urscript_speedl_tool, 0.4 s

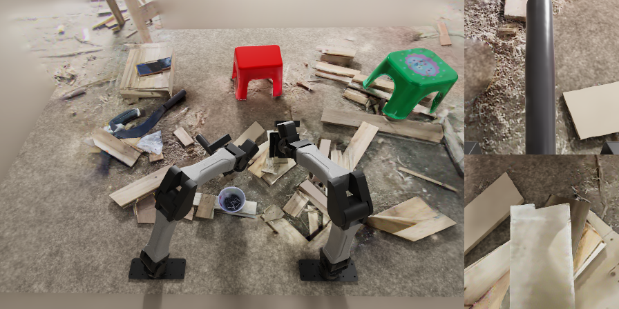R 185 899 596, -5 75 66, 100 5 3, 61. L -45 924 544, -39 72 57, 79 -5 61, 29. Camera 986, -2 83 55, 100 2 0

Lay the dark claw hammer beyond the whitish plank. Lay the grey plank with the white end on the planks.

speedl(in_tool([-0.011, -0.001, 0.016, 0.00, -0.01, 0.00]), a=5) # right
rq_move(85) # right
speedl(in_tool([-0.015, -0.001, 0.016, 0.00, 0.00, 0.00]), a=5) # left
rq_move(220) # left
